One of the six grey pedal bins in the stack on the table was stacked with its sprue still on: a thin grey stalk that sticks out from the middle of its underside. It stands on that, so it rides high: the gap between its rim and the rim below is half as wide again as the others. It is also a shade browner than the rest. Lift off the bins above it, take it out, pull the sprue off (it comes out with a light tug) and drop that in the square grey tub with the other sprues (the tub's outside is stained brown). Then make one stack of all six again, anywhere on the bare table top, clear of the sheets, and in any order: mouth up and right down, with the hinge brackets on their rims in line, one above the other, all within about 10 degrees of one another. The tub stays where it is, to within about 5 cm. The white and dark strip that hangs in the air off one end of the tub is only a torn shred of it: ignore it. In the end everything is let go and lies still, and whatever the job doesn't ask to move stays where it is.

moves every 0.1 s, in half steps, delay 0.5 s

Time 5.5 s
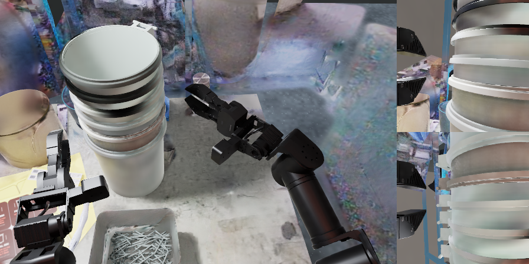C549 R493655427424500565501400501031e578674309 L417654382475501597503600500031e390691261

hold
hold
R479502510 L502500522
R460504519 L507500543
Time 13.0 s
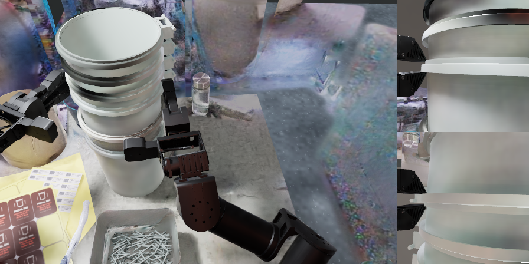C549 R482638417480503598500400503017e557673313 L418636421540501592500600499017e383665288

R494382496506498500500 L502410502
R499382494506498500500e498418522 L506410502
R522394496e521424518 L530422504
R543404495506500499500 L550434506
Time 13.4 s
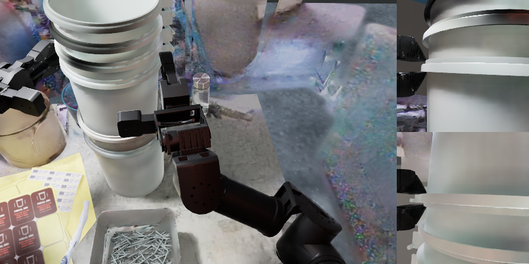C549 R482616417480503598500400503017e556660320 L418614421540500592500600500017e384657294

R558434499 L566466507
R564454497506498500500 L570484506
R568474500 L576504506
R570482500 L578514506
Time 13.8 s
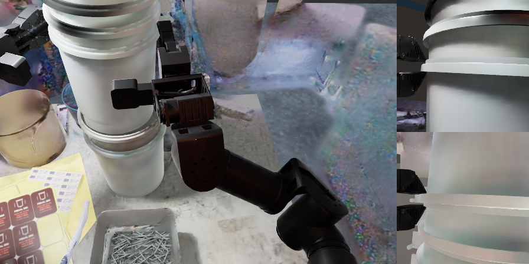C549 R483597417479502598501400502017e557648324 L420594421539499592501600501017e388649301

R570486500e565504487 L578518504496500504500
R570488500e566506483 L578520506
R570488498504498498500 L578520506
R570486498 L578520506496498502500
